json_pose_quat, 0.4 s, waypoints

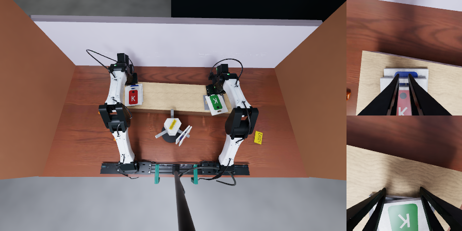R 483 -240 93, 24 2 -97, 19 -98 2, 69. L 530 299 124, 33 5 -94, 13 -99 -1, 17. Camera 23 32 896, 34 -1 -94, 1 -100 1
{"right": {"position": [0.483, -0.240, 0.093], "rotation": [0.000, 0.988, 0.095, 0.121], "gripper": 0.069}, "left": {"position": [0.530, 0.299, 0.124], "rotation": [0.014, -0.983, -0.063, -0.170], "gripper": 0.017}}

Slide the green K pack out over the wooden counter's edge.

{"right": {"position": [0.474, -0.234, 0.091], "rotation": [-0.010, 0.989, 0.103, 0.109], "gripper": 0.070}, "left": {"position": [0.534, 0.303, 0.118], "rotation": [0.008, -0.984, -0.061, -0.169], "gripper": 0.016}}
